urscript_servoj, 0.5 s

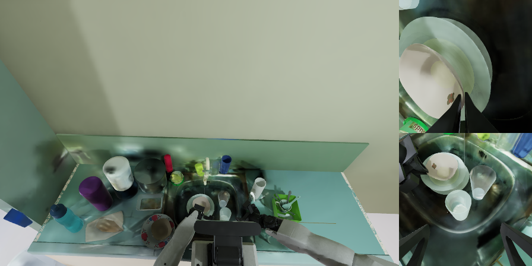R joints -33 -76 69 128 -63 -20 -9, 434 -175 157, 54 54 -65, 71 -70 0, 89. L joints -1 16 -27 -108 -83 11 76, 487 78 15, 41 -6 -91, -85 32 -41, 5. Camera -46 69 1305, 70 1 -71, 2 -100 1
servoj([-0.5690, -1.3318, 1.2115, 2.2268, -1.0945, -0.3566, -0.1541]) # right
rq_move(4) # right
servoj([-0.0192, 0.2749, -0.4687, -1.8778, -1.4526, 0.1942, 1.3202]) # left
rq_move(241) # left

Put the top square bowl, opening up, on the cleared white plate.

rq_move(0) # right
servoj([-0.0230, 0.2739, -0.4706, -1.8769, -1.4478, 0.1928, 1.3169]) # left
rq_move(255) # left
